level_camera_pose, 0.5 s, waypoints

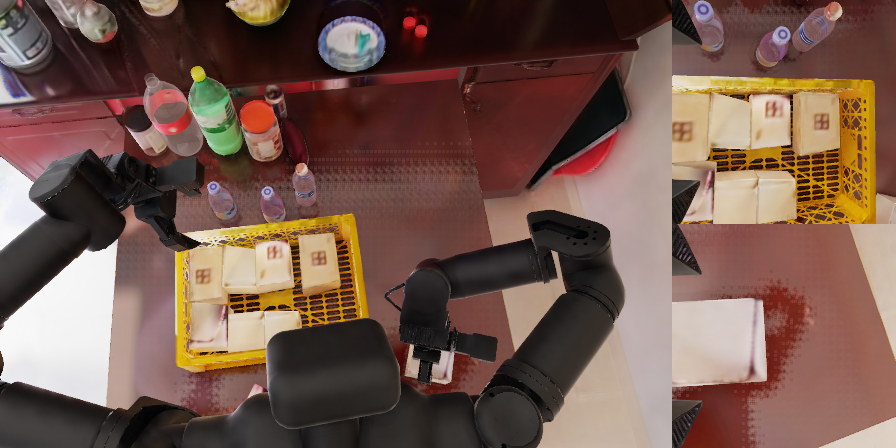R 194 1201 159, 16 99 -3, -24 1 -97, 98. L -294 982 391, 34 94 3, 9 0 -100, 103. Camera 1313, -2 93 37, 100 2 0
R548800290516599497476501403098 L426745348534594503509500400103

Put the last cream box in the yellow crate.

R550804287516599497479500402098
